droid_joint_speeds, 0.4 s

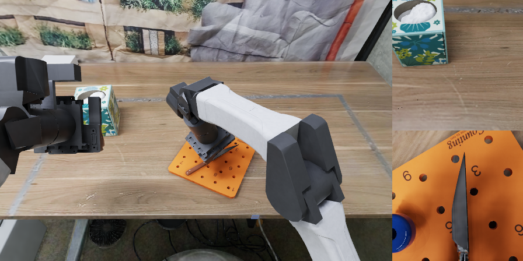R joints 33 136 123 -72 23 91, 422 -7 49, 29 -28 -91, -84 -54 -10, 42. L joints 0 72 71 -41 1 1, 336 248 217, 75 -1 -66, -2 -100 0, 72. Camera -14 25 611, 69 -2 -72, -4 -100 -1

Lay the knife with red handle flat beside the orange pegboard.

[0.00, 0.05, 0.05, -0.02, 0.00, 0.00, 0.43, 0.00, 0.00, 0.00, 0.00, 0.00, 0.00, 0.02]
